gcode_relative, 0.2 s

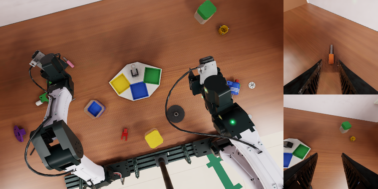R 328 -215 194, 76 -9 -64, 1 -99 15, 59. L 542 379 33, 62 49 -62, 62 -79 0, 39. Camera 263 22 888, 4 -1 -100, -26 -97 0

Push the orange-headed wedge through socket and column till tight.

T1 G91 G1 X0.0 Y0.0 Z0.0 A0.0 B0.0 C0.0 S60.4
T2 G91 G1 X3.4 Y3.2 Z-10.3 A0.0 B0.2 C0.0 S38.4
